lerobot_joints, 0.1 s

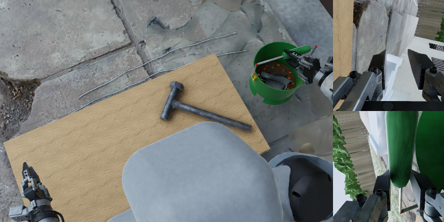R joints -108 35 51 79 141 -35 -20, 395 -558 316, 92 25 -29, -31 2 -95, 25. L joints 112 -66 -35 -128 -123 -14 -2, 380 295 359, 95 3 -32, 31 19 93, 28. Camera -29 67 1481, 33 -16 -93, -43 -90 0
{"right_j1.pos": -107.8, "right_j2.pos": 35.2, "right_j3.pos": 51.1, "right_j4.pos": 78.5, "right_j5.pos": 140.6, "right_j6.pos": -35.1, "right_j7.pos": -20.4, "right_grip.pos": 25, "left_j1.pos": 111.6, "left_j2.pos": -65.6, "left_j3.pos": -35.4, "left_j4.pos": -127.8, "left_j5.pos": -123.2, "left_j6.pos": -14.2, "left_j7.pos": -2.4, "left_grip.pos": 27}

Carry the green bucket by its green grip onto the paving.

{"right_j1.pos": -100.0, "right_j2.pos": 34.8, "right_j3.pos": 40.6, "right_j4.pos": 70.8, "right_j5.pos": 136.9, "right_j6.pos": -34.7, "right_j7.pos": -25.8, "right_grip.pos": 0, "left_j1.pos": 111.6, "left_j2.pos": -65.6, "left_j3.pos": -35.4, "left_j4.pos": -127.8, "left_j5.pos": -123.2, "left_j6.pos": -14.2, "left_j7.pos": -2.4, "left_grip.pos": 30}
